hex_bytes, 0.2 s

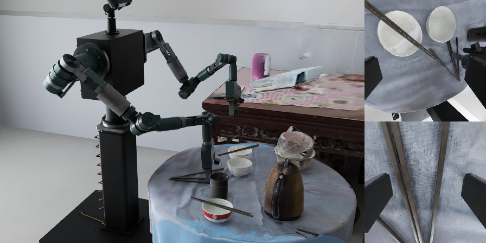R 123 893 1727, 7 100 -2, -13 -1 -99, 70. L 259 690 1989, 0 88 -48, -35 -45 -82, 80. Camera 929, 0 34 94, 100 0 0

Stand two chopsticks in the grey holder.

7E78108987F47357FA217800800800800800800000
